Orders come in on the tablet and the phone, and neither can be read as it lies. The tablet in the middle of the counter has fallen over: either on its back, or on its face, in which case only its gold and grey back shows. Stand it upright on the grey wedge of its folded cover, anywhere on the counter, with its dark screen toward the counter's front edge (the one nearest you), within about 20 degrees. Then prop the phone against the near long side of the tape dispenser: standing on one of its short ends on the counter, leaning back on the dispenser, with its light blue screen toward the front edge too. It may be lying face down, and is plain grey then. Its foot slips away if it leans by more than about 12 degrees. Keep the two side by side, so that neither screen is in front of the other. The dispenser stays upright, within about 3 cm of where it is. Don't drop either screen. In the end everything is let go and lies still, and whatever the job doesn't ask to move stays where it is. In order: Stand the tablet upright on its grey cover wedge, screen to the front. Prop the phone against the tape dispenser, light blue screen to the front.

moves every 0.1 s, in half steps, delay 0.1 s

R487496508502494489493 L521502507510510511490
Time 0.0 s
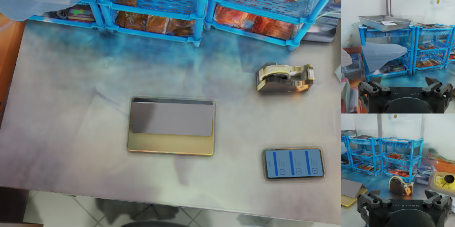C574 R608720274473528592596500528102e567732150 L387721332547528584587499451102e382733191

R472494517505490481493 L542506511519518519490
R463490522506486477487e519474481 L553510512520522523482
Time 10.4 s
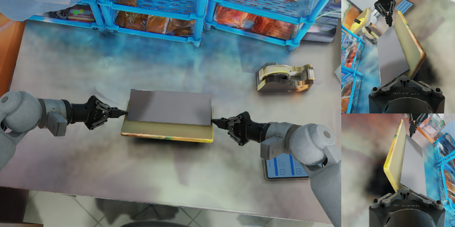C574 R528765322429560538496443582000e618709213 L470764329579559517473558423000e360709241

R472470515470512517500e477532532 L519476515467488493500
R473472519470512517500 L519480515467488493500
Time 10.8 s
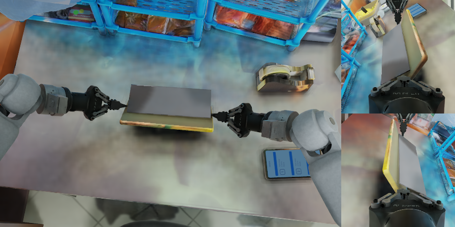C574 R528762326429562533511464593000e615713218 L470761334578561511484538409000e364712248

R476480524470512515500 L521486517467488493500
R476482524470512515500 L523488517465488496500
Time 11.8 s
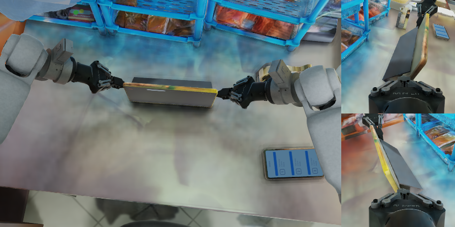C574 R530760340426565518542524588000e606715240 L472760347578563498515478404000e377713267

R475502518465512512500e501448555 L517506516464486502500
R477504518465512510500e522398563 L517506516464486502500
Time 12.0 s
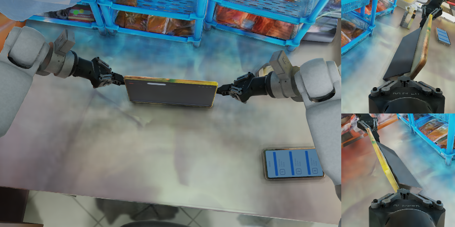C574 R530760343425565515547536581000e605712245 L472760350577564495522466408000e380711272

R486508514466510505500 L522506513465488499500e505422558
R488508514466510503500 L524506512465488499500
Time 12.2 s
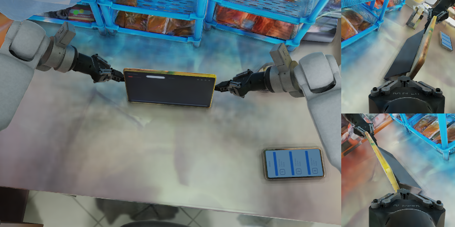C574 R530761345424564511550547573000e607702250 L472762353577564492528455415000e382707276

R482508513470508505500e482416566 L514510512470490503500
R480510513478504503500 L509508517476492502500
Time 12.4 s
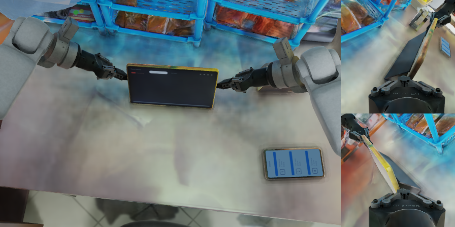C574 R531762347424564508553556564000e607693256 L473763354577563488532446422000e382697282

R489506508488500502500 L504504510488496500500
R496502501e487474522 L499500504
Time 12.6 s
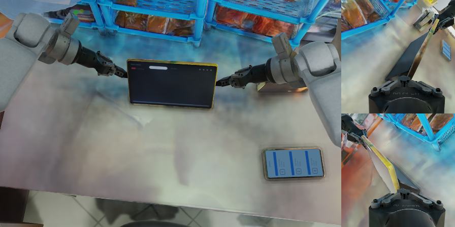C574 R531764349424564506555560559000e605688261 L473764356577563486535441427000e384692286

R494498499e494474515 L500500500e506478511
R499498496 L496498499e502470510
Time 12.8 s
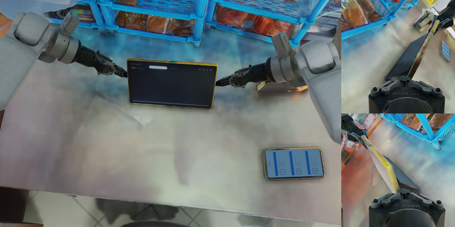C574 R531764349423564504554561558000e604686262 L473764356577562486535440428000e385691286

R501496494 L489498498
R503494493 L488498498
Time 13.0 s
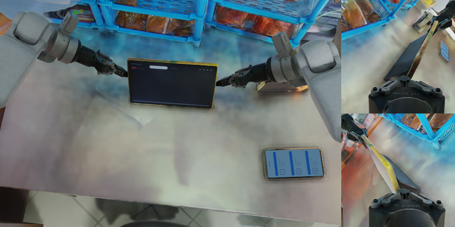C574 R531764348423564504554561558000e604685263 L472763356577562485534440428000e385688287

R505494493e503474504 L489498498
R507494495e503468506 L489496498
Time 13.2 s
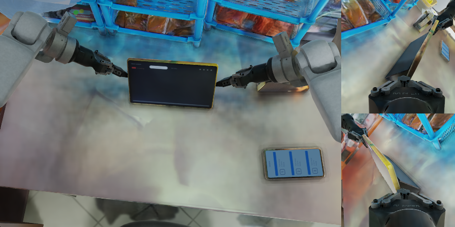C574 R531763348423563504553561558000e604684263 L471763356577562486535440428000e384688287

R509498492 L489498496e499474506
R503498495 L491498497e499470508
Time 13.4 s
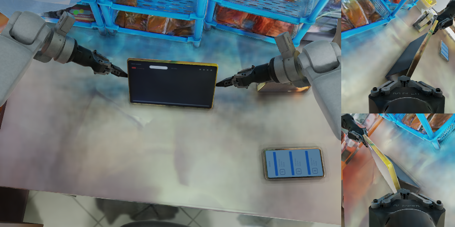C574 R533763348423564504553561559000e604681263 L470763356578561486534440428000e384687287

R499498496 L493504497
R498498498e499490504 L498504498
